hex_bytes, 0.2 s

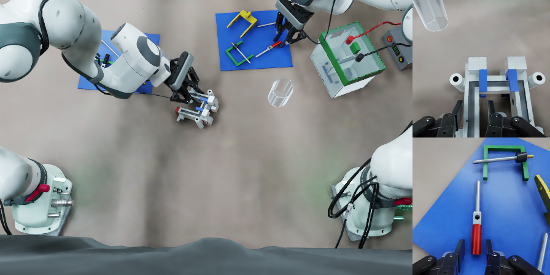R 286 1123 720, -35 90 -25, -58 0 82, 32. L -21 1103 482, 64 72 -28, -40 0 -92, 38. Camera 1146, 1 96 29, 100 -1 0

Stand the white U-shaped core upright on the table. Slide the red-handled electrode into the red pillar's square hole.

800800800800800800A357FD7FD8058068097F8906
